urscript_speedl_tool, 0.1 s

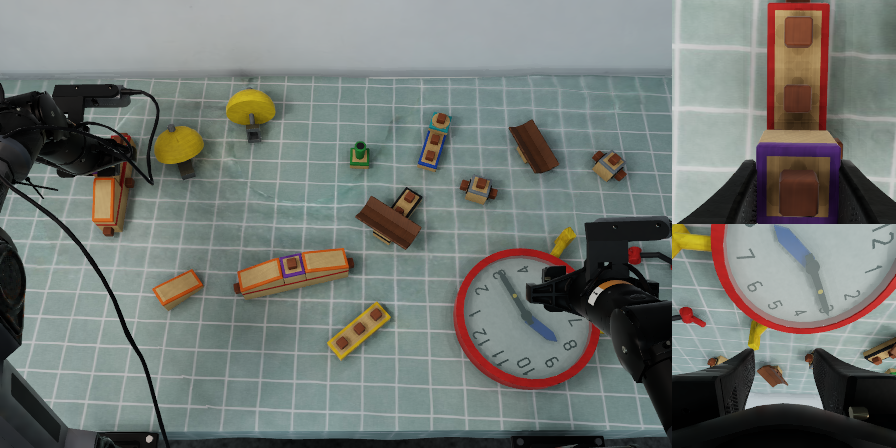R 295 713 239, 2 85 52, -100 4 -2, 47. L -354 777 435, 0 96 27, 100 0 0, 31. Camera 852, 0 92 40, 100 0 0

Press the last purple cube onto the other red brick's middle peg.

speedl(in_tool([0.000, 0.000, 0.000, 0.00, 0.00, 0.00]), a=5) # right
rq_move(132) # right
speedl(in_tool([-0.013, 0.001, 0.024, -0.01, -0.05, -0.01]), a=5) # left
rq_move(255) # left
